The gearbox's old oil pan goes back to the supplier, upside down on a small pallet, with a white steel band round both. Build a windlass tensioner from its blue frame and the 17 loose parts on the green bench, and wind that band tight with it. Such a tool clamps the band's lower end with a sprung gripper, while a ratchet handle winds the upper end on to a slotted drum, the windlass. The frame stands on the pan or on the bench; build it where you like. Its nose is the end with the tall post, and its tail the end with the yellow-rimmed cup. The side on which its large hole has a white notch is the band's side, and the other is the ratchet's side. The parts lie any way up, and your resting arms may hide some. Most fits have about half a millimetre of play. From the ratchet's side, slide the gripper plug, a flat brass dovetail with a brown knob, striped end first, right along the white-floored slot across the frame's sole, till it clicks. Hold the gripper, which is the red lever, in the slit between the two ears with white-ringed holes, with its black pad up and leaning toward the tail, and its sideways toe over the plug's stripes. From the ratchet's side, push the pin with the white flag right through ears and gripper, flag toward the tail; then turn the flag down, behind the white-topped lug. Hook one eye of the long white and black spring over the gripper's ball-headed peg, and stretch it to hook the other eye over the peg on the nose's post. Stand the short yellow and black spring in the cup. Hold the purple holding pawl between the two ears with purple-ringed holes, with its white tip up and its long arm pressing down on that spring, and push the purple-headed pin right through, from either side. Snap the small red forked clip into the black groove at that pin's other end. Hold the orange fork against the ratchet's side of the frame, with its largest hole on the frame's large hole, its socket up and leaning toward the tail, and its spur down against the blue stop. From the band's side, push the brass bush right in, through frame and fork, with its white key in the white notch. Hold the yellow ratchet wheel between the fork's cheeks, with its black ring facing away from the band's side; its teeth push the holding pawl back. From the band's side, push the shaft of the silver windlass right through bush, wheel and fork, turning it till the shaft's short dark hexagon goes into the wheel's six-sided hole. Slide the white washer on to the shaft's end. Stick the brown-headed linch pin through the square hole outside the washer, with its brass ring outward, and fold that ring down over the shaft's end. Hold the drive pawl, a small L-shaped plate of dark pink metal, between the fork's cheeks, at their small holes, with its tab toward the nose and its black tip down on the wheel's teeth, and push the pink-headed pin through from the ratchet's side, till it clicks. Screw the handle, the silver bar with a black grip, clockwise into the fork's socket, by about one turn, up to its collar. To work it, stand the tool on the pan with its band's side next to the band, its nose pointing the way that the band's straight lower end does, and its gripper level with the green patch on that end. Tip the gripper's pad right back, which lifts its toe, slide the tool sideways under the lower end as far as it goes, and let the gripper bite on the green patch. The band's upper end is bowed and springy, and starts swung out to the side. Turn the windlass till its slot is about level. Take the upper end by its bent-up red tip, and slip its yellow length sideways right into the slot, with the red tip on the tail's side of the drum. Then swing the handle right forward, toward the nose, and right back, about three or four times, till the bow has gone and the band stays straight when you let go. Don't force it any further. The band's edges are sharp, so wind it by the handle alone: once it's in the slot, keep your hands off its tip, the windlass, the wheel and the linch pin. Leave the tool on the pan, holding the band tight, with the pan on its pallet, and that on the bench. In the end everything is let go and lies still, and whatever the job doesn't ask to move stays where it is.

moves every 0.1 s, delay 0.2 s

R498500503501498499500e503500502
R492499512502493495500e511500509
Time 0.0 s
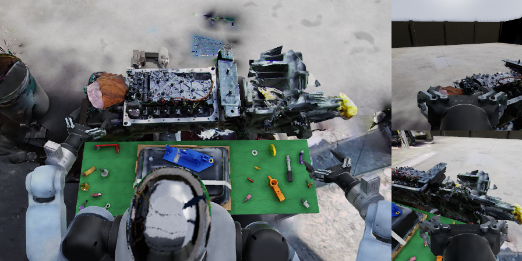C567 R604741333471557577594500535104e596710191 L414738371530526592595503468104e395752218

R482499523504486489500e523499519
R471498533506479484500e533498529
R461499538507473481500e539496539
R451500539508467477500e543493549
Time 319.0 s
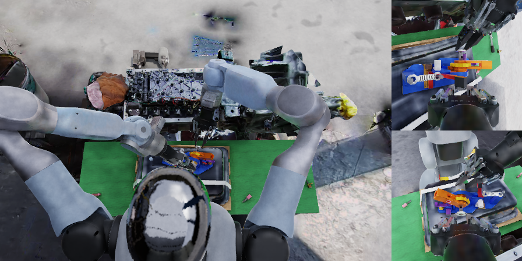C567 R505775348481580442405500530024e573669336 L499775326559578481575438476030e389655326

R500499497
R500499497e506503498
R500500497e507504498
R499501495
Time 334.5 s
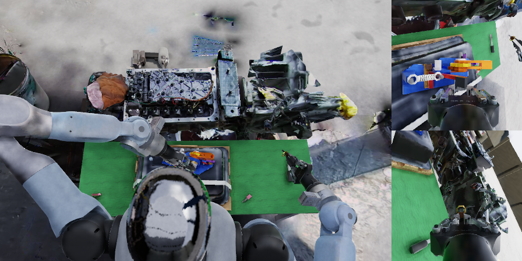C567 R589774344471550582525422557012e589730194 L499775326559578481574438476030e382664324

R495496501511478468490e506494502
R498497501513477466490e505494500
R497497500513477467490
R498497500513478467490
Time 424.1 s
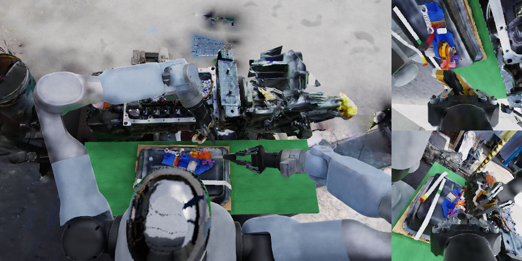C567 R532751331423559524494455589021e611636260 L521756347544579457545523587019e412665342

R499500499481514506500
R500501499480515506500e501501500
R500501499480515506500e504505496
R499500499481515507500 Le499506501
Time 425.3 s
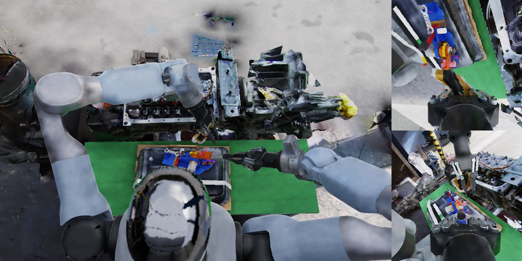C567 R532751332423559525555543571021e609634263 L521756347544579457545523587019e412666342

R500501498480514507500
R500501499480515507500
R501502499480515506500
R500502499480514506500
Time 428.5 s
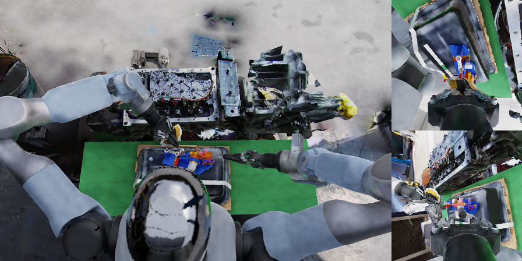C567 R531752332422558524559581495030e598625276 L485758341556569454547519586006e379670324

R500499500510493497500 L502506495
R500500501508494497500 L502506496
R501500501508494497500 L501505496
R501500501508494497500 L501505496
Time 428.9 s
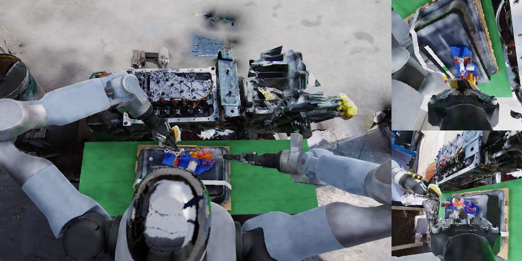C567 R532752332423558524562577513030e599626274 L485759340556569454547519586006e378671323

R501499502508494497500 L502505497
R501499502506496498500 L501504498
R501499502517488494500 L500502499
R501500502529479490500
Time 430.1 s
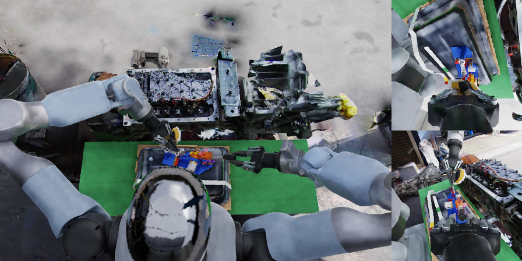C567 R532752331423559524539514591030e603629270 L485761339556569454547519586006e378671323

R500499501500500500489
R500500501500500500489
R501500501500500500489
R501500501500501500489
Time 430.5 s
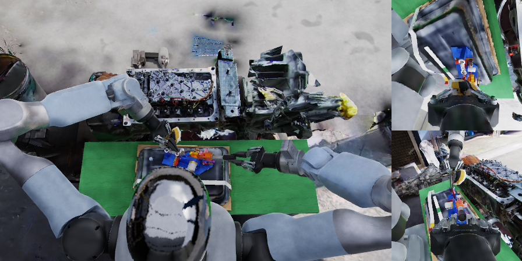C567 R531752331422559524539514591020e604630269 L485761339556569454547519586006e378671323

R501500502500501500494
R501500501501500500494
R501500501501500499494
R501500502500501499504
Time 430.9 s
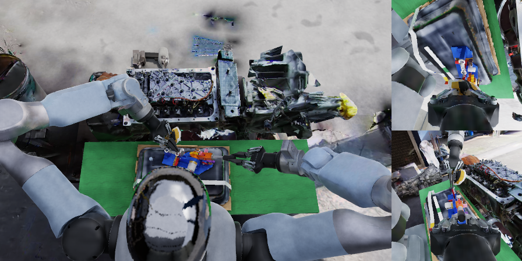C567 R532752331422558524539514591020e604630269 L485761339556569454547519586006e378671323

hold
hold
R500500501492506503500
R500500501484513506500
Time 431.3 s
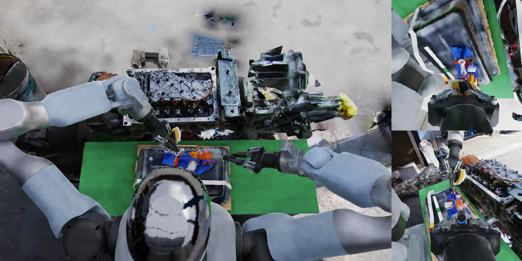C567 R532752331423559524539514591020e604630269 L485761339556569454547519586006e378671323

R500500500500500500500
R500500500500500500500
R500499501496504502500
R500500501498502501500
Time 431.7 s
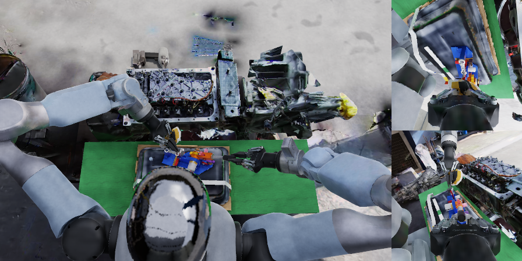C567 R532751332423558524545524586020e604630269 L485761339556569454547519586006e378671323

hold
hold
R500500500500500500514
R500500500500500500511
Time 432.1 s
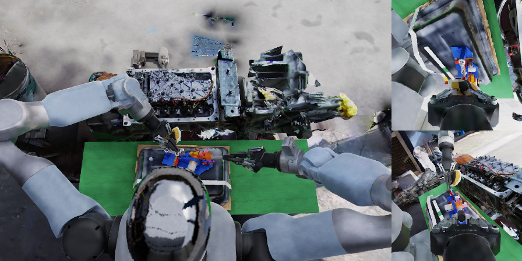C567 R531751332422558524546526585020e604630269 L485761339556569454547519586006e378671323

R500500501500500500508
hold
hold
hold
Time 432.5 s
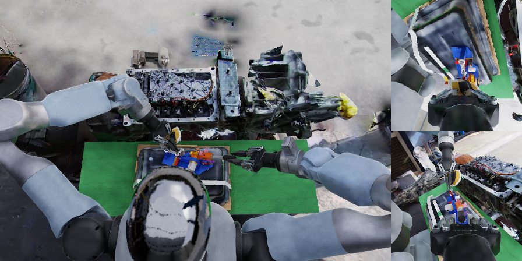C567 R531751332422558524546526585030e604629269 L485761339556569454547519586006e378671323

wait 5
R507495497
R514490495
R513482497497500499500
R507478498493499498500
R494477500488498497500
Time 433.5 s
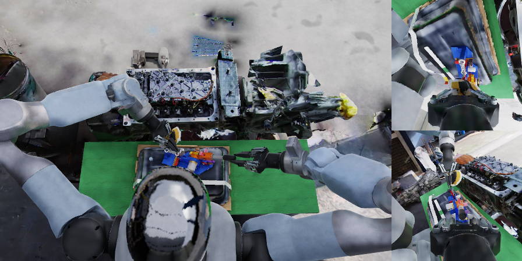C567 R535748330422559522546529584030e600626267 L485761339556569454547519586006e378671323

R483476502484497496500
R479477501483497496500
R481479500482499495500
R485482498482501494510
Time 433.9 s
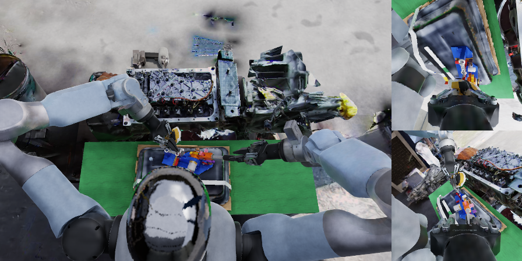C567 R530738330425566506546545577030e590618268 L485761339556569454547519586006e378671323

R488484497483502493510
R492487495484505493507
R495489494485507493500
R499493491486510493500
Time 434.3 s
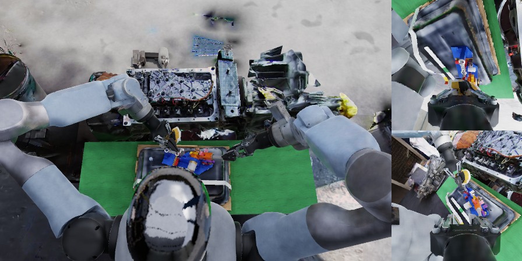C567 R524731328431572491554559561039e577611272 L485761339556569454547519586006e378671323

R502496491487512493500
R505501488489514493500
R507505487490515493500
R508510485492517495500
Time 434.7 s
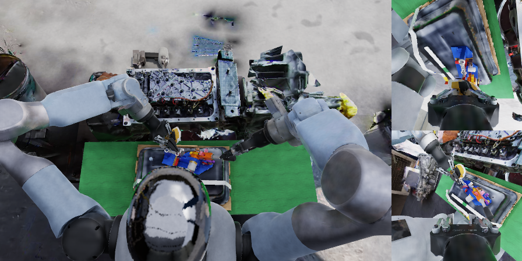C567 R525729325437576489568562538039e565607270 L485761339556569454547519586006e378671323

R509514486494518496500
R508518485495519497500
R506521486496519498500
R502527488497519501500
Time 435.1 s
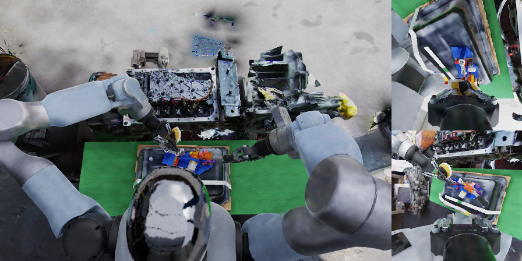C567 R528734321440580498579560513039e559605267 L485761339556569454547519586006e378671323

R498531490498519502500e521504504
R491534493499517505500e537510511
R483532497500514508500
R485528496499511507500
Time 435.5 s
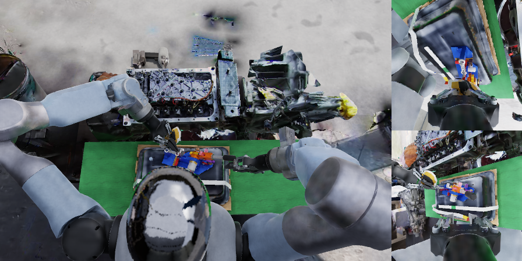C567 R528746320439578514578562492039e563607270 L485761339556569454547519586006e378671323

R481525498499507507500e542522526
R476525503500505507500e551531528
R473526506501505509500
R483515501500503506500
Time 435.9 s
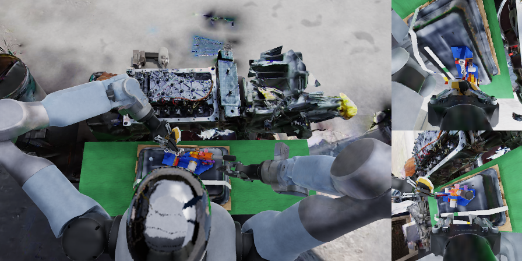C567 R521757321434572522570570483039e578615281 L485761339556569454547519586006e378671323

R483514502499501505500
R479515509501500505500e540538513
R479516508500500506500e546545509
R482510508501500506500
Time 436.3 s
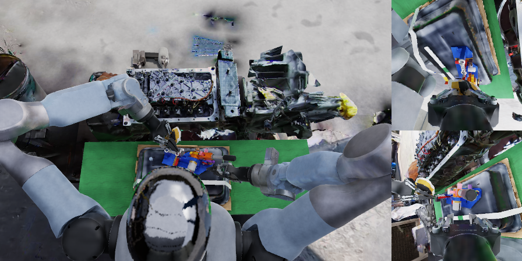C567 R513764323429566524563575481039e592627290 L485761339556569454547519586006e378671323

R491507505
R492506503e520521496
R491506504e524525493
R490504504500500502500
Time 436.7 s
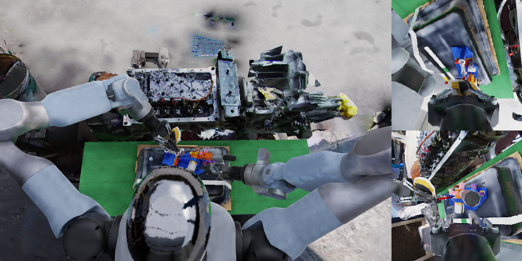C567 R508767325426562524560578482039e603639294 L485761339556569454547519586006e378671323

R493505503
R495505503e515519496
R496504502e518521490
R495502502501500502500
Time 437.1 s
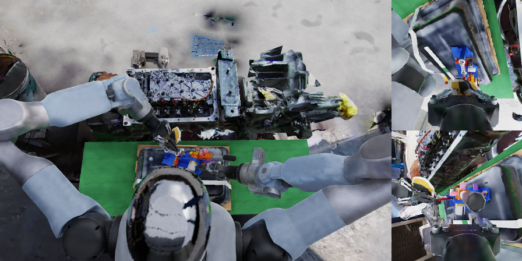C567 R505769326425562524559579482039e609647293 L485761339556569454547519586006e378671323

R496503501
R497503502
R497502502e512516491
R499502501e512515489
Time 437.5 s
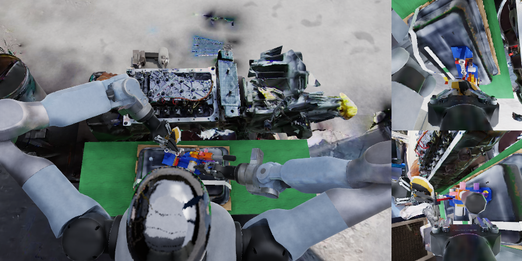C567 R503770326424560524557580482039e613653291 L485761339556569454547519586006e378671323

hold
hold
hold
hold
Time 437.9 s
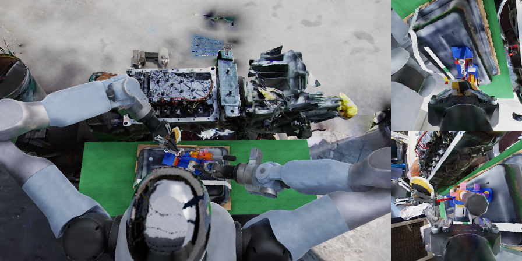C567 R502771327424560524557580482039e615656290 L485761339556569454547519586006e378671323

hold
R496503502
R492506503
R492506503e506518504
R494505502e509519498
R495502502
R496503501
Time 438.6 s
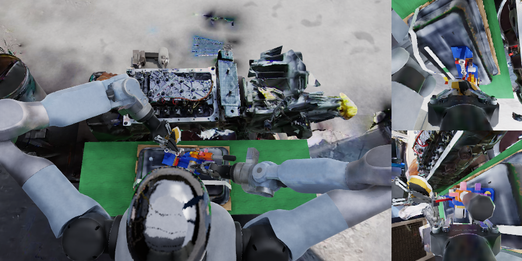C567 R500773328424560524557580482039e616660292 L485761339556569454547519586006e378671323

R497503502e505512498
R496503502e507515496
R496503502
R496503501
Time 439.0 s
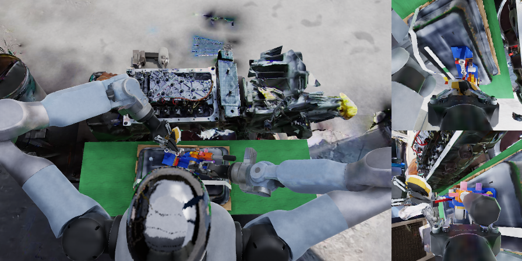C567 R498774328424560524557580482039e618664292 L485761339556569454547519586005e378671323

R498502501
Re503505496
R500499501500501500461e504505495
R500499501500501500461
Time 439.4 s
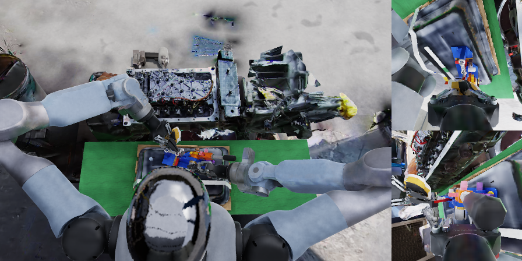C567 R497775328424560524558580482039e618667293 L485761339556569454547519586005e378671323

R500500500500501500471
R500500500500500500471
R500499500500500500471
hold
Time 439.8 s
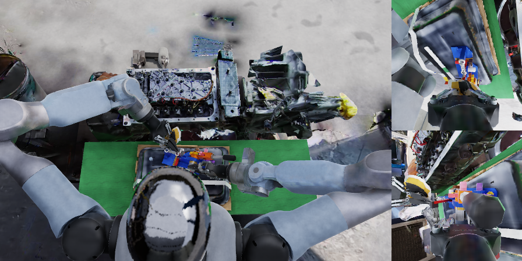C567 R497775329424560525557580482030e619668292 L485761339556569454547519586005e378671323

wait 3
R503499497500497500490 L502500495500496500500
R506499494500494500490 L504500491500493500500
R509500494500492500490 L504499487499492500500
R509500495500492500490e505501487 L505499488499492500500
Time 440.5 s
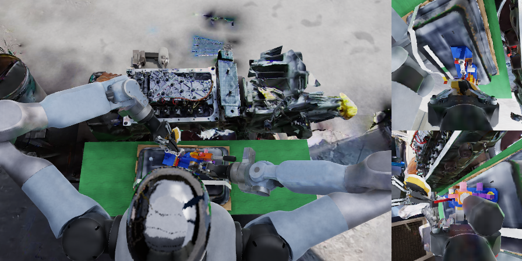C567 R498775327423560521558580484030e620667290 L486761337558569458542519589005e376671321

R509500495500492500490e506503487 L505499488500492500500
R509500495500492500490 L505499487500492500500
R509500495500492500490 L505499486500493500500
R509500495500492500490 L505500487499493500500
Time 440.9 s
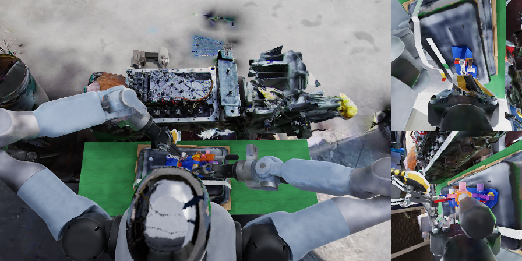C567 R502775324421560512560580491030e621667286 L489761333563569465531518593005e372672316

R508500496501493500490 L505499488499493499500
R507500497501494500490 L503499490500494500500
R506500497500495500490 L503500491500495500500
R504500498500497500490 L502499494500497500500
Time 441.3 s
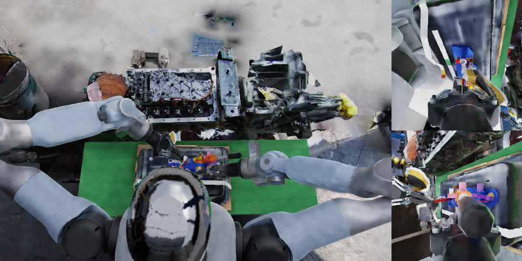C567 R505775322420560504560580498030e621666285 L491761329566569471522519596005e368673312

R503500498500497500490 L501500495499497500500
R503500498500497500490 L501500496499497500500
R504500498500496500490e495491507 L502500495499497500500
R504500497500496500490e493489509 L502500495500496500500
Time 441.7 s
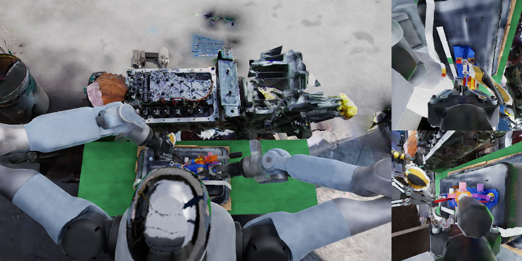C567 R506775321420560501560580500030e621665286 L492761328568569474518519597005e366674310

R504500497500496500490 L502500495500496500500
R502500498 L501500496
L500500498
hold
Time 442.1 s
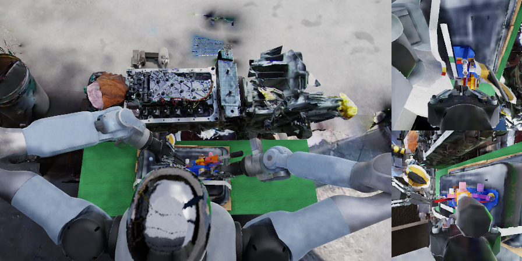C567 R508775321420560497560580503030e619663288 L493761326569569477514518597005e365674309

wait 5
L504501502500503500500
L509501503499506499500
L513501504500505499500
Re495492506 L513501504
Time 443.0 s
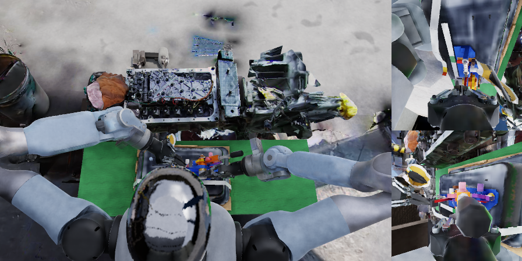C567 R508775321420560497560580503030e619662288 L494761326568568474518520596005e367674311

Re494491507 L513501502
L513502501
L513504501
L513505501
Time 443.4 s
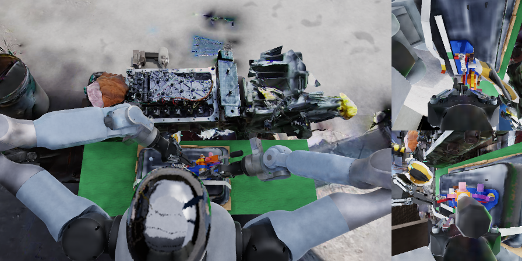C567 R508775321420560497560580503030e618661290 L499762327568568473519519596005e371674317

L511505501
Re495492505 L510505501
Re494492506 L509504501
L507504501
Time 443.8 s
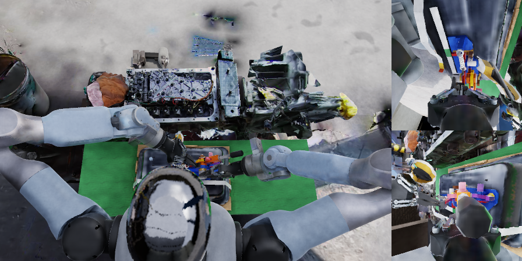C567 R508775321420560497560580503030e617660290 L503764327568569473519519596005e375674320

R500499497 L504502501
R500499494 L502500501
R499499491 L502499499
R498499490e498496501 L502499497
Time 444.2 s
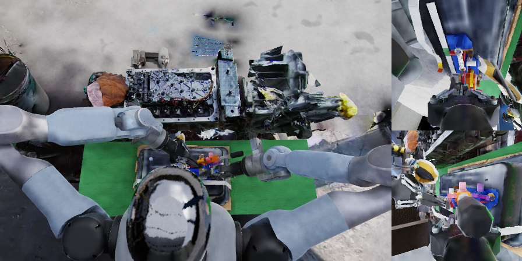C567 R508775320420560497560580503030e616658291 L505765326568568473519519596005e376675322

R498499489e497495502 L501500494
R498499487499498500490 L500500493
R497499487 L500500493
R497499487 L500500493
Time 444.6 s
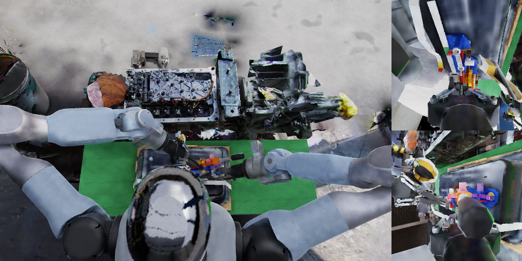C567 R508775318421561498561579503030e616657290 L505765325568568473519519596005e376675322

R497499490 L500500495
R497499490 L499500496
R498499490499498501490 L499500496
R498499489 L500500495
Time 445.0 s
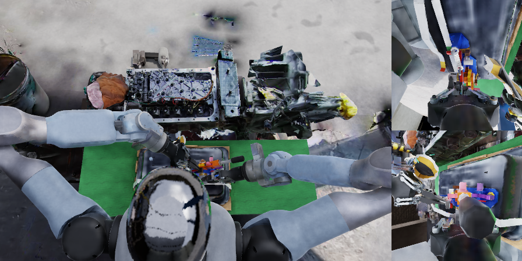C567 R508775316421561497561579503030e616657289 L505765323568568473519519596005e375675322

R498499490 L500501495
R498499489 L499501495
R497499488 L499501495
R497500489 L499501497
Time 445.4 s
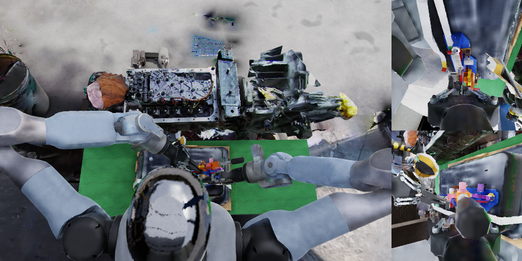C567 R508775315420560497560580504030e616657289 L505765322568568473519519596005e375675321

R497500490 L499501498
R497499490
R497499490
R497500490
R497500490
R497499490
R497499490
R497500490
R497500490
R497499490 L496496500
R497499490 L491492500
R497499490 L489491501
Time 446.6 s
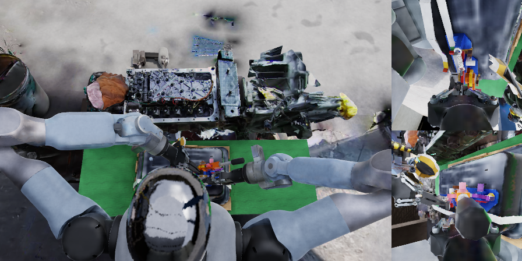C567 R508775314420561497560580504030e617657288 L505765321568568473519519596005e374675320

R497499490 L488492501
R497500490 L487494501
R497500490 L486495501
R497499490 L486495502
